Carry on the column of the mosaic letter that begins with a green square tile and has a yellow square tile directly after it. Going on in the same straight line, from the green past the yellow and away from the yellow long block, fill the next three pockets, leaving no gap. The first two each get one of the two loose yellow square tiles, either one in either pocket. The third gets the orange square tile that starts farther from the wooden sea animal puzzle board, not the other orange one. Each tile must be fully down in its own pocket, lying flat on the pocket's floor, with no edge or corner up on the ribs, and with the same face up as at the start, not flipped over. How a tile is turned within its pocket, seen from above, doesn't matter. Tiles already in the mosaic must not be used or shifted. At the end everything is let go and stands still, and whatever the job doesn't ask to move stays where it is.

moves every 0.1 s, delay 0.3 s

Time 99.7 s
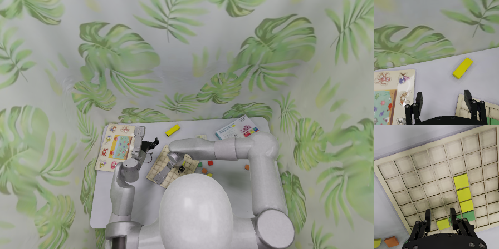C563 R483795330493600500427495568032e561699320 L444765362511559580599497488071e422755237

R565496505499523499500
R565496505499524499505e557503471
R565496505500524499500e554502466
R566497503499524499500
R566497504499524500500
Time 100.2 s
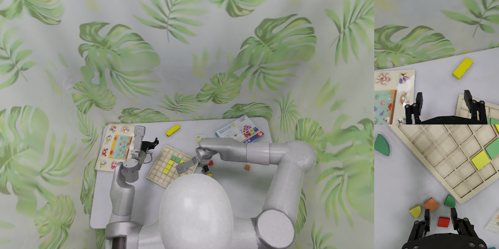C563 R513793332496600502457497590035e588697314 L444765362511559580599497488071e422755237

R566496505500523499500
R567496504499524499500
R565500504499524499500
R565504505499523499500
R553510504499519499500
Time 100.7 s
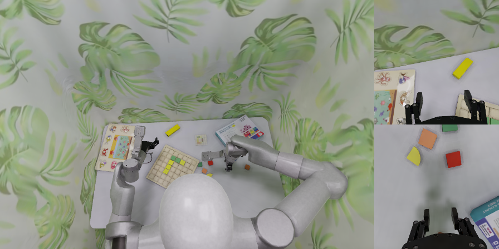C563 R549791333498600501502499600038e613696294 L444765362511559580599497488071e422755237

R541513504500515499500
R525511501500510500500
R516508500500506500500
R507504500
R503501501
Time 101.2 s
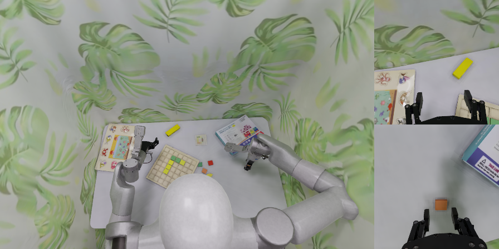C563 R575794335500600500535500594038e622695280 L444765362511559580599497488071e422755237

hold
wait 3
R500507501
R500513500
R499515498
R499509499
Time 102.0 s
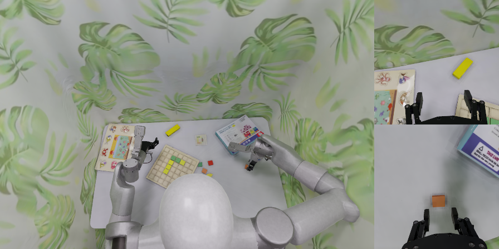C563 R578796335500600500539500592038e622695278 L444765362511559580599497488071e422755237

R499507499
R499508499
R499508499
R499508499
R499508499
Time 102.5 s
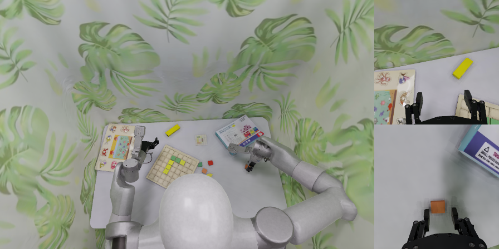C563 R578801335500600501539500592038e621697280 L444765362511559580599497488071e422755237

R499508499
R499505499
R499502499
hold
hold
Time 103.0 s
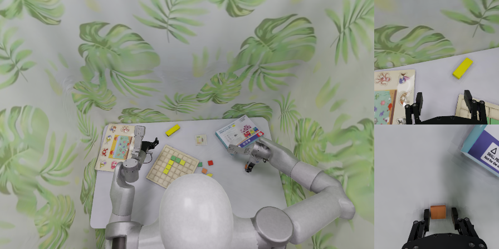C563 R578805335500600500539500592038e621699280 L444765362511559580599497488071e422755237

hold
hold
hold
R500501500
R500502500
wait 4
R500500500500501500480
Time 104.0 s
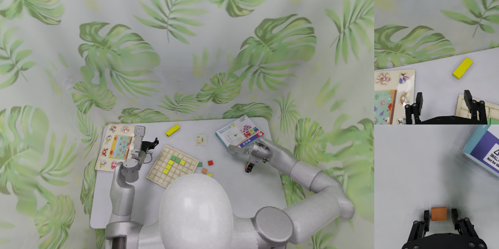C563 R578806335500600500539500592038e621699281 L444765362511559580599497488071e422755237

R500500500500501500480
R501500500500500500487
R501499500500500500494
R501499500500500500494
R501499501500500499494
R501499501500500499504
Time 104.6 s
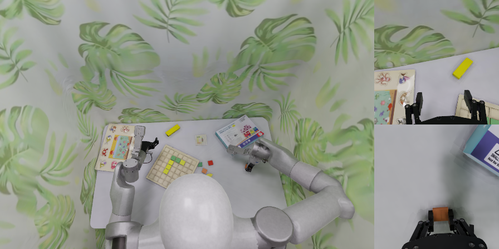C563 R578806335500600500539500592024e621699281 L444765362511559580599497488071e422755237

hold
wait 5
R500492500
R500485500
R491469500501492501500
R483457499501484501500
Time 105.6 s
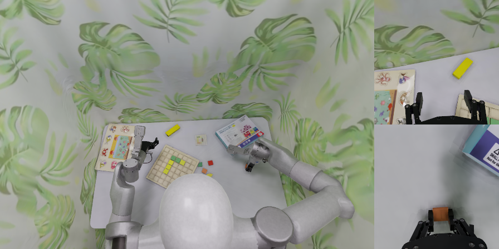C563 R578805335500600500539500592024e621698281 L444765362511559580599497488071e422755237

R464468499502482502500
R449484498503481502500
R441496493501480501500
R440501492501480501500
R440503492501480501500
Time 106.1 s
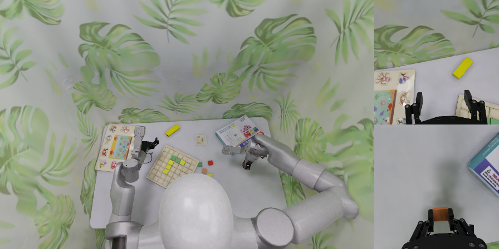C563 R568792334499600501519499598024e620694282 L444765362511559580599497488071e422755237

R440503491501480501500
R440503491500480502500
R440503491500480502500
R440503493501480501500
R440503492501480501500
